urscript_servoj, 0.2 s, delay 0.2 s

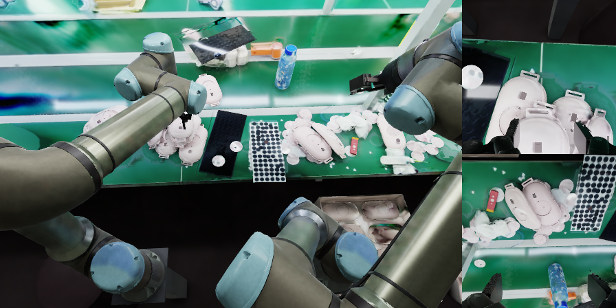R joints 46 -126 111 -95 -70 -40, 379 -357 410, 47 3 -88, -1 100 3, 88. L joints 62 -85 107 -105 -94 -29, 464 195 161, -15 1 -99, -3 100 2, 58. Camera -101 28 948, 49 -3 -87, -4 -100 1
servoj([0.7981, -2.2012, 1.9369, -1.6647, -1.2195, -0.6963]) # right
rq_move(0) # right
servoj([1.0849, -1.4822, 1.8710, -1.8322, -1.6328, -0.5017]) # left
rq_move(87) # left

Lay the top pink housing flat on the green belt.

servoj([1.0881, -1.4102, 1.8741, -1.8536, -1.6624, -0.4934]) # left
rq_move(88) # left
